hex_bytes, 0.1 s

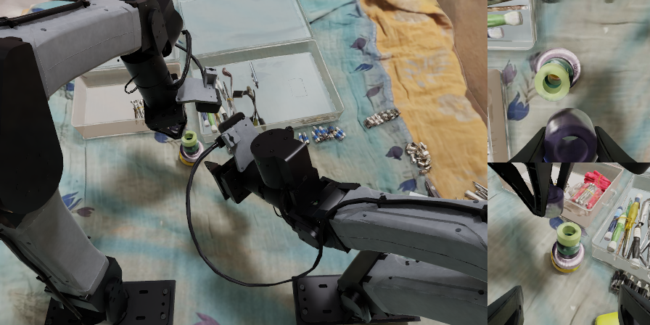R -29 498 301, -61 46 65, 73 0 69, 64. L -126 503 369, 10 99 1, 21 -1 -98, 31. Camera 638, 1 87 50, 100 -2 0

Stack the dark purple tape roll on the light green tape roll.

8008008008008008005838197FE81C800800800FFF
